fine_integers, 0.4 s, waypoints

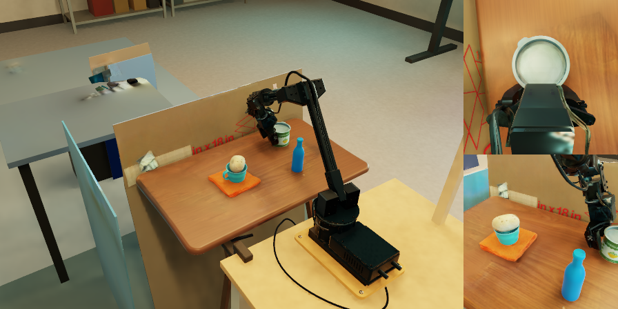R 401 -117 27, -5 -37 -93, -99 11 1, 46. Camera -459 573 735, 69 -44 -58, -54 -84 0
40122,-11710,2653,18953,-21052,3508,4582

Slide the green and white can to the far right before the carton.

39892,-11326,3053,18848,-21123,3489,4534
